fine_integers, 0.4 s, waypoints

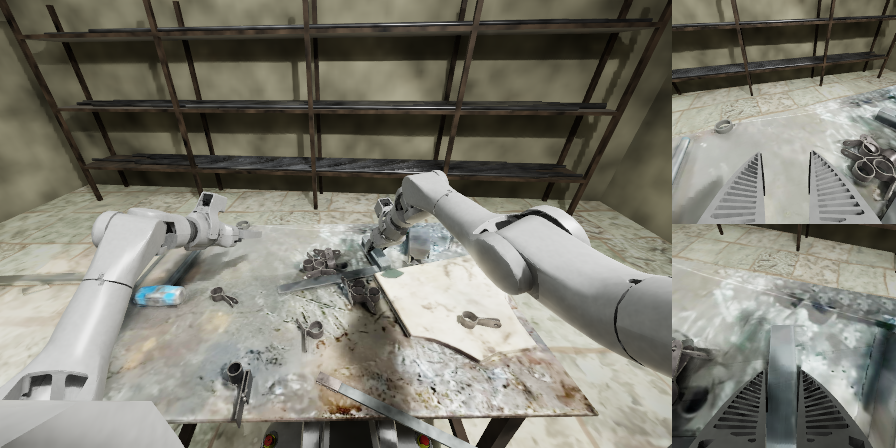R 533 -105 28, 55 16 -82, 29 -96 0, 40. L 468 296 144, 81 -26 -53, -31 -95 0, 60. Base. Camera -237 26 589, 86 0 -51, 0 -100 -1
53310,-10457,2779,-28861,-4271,-9045,4048,46840,29646,14376,25907,-4126,14397,6039,0,0,0

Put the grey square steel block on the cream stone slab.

53223,-10600,8975,-28894,-4229,-9008,0,46845,29646,14351,25901,-4106,14405,6154,-28,8,3
